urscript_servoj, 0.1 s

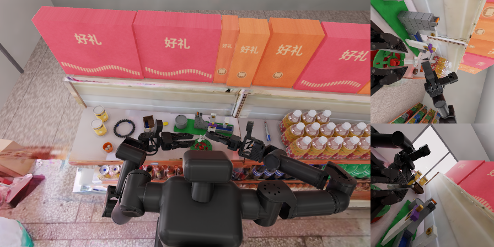R joints -65 -80 92 -132 -102 -3 20, 372 -41 129, 34 94 -10, 68 -32 -66, 10. L joints 4 24 7 -144 29 61 -57, 347 43 102, 25 -94 -23, -92 -31 25, 32. Camera -167 46 1088, 53 3 -85, 8 -100 1
servoj([-1.1399, -1.4019, 1.6025, -2.3088, -1.7864, -0.0505, 0.3496]) # right
rq_move(231) # right
servoj([0.0772, 0.4137, 0.1298, -2.5053, 0.5143, 1.0563, -0.9892]) # left
rq_move(176) # left

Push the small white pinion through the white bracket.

rq_move(255) # right
servoj([0.0917, 0.4037, 0.1259, -2.5110, 0.5142, 1.0562, -0.9861]) # left
rq_move(178) # left
